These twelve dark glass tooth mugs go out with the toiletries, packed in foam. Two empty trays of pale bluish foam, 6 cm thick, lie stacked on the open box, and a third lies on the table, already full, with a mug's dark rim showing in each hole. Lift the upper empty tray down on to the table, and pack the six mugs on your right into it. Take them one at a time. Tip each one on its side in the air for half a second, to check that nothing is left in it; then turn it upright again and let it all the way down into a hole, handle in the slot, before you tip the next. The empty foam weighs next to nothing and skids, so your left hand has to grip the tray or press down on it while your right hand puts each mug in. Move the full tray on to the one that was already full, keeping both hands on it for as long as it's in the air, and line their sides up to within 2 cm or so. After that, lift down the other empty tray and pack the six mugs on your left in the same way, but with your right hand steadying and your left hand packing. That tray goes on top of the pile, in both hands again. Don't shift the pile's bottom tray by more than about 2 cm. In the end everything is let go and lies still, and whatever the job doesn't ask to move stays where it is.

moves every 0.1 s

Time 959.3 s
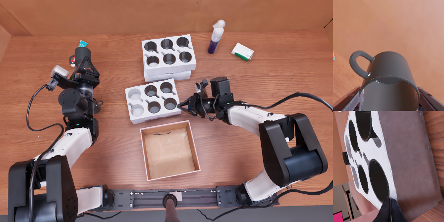C571 R511683321419555521555583493000 L428643349488507599566426513051

R502510496497501497500 L506507496499502504490
R502510496497501497500 L506510496498501503490
R502510496497501497500 L505510496497501502490
R502510496497502497500 L505508496
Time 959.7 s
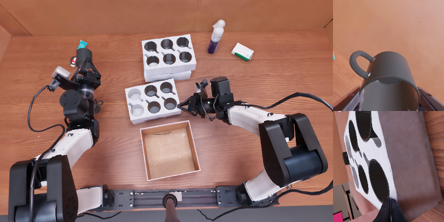C571 R511683321419555521555583493000 L429644349488507599568428513051

R502510496497502497500 L503504498
R502510496497502497500 L502502499
R502510496497501497500 L501499499
R502510496497501497500
